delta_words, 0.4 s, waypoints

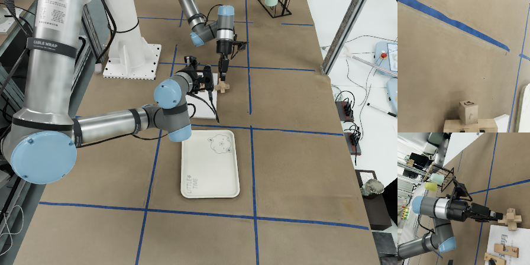R -4 733 805, 28 47 84, 15 84 -52, 46. L 112 943 978, -5 68 -73, 12 -72 -68, 20. Camera 998, 0 82 57, 100 0 0

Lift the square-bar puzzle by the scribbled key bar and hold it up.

R right 0 open 1 L left 3 up 4 tipaway 0 close 20
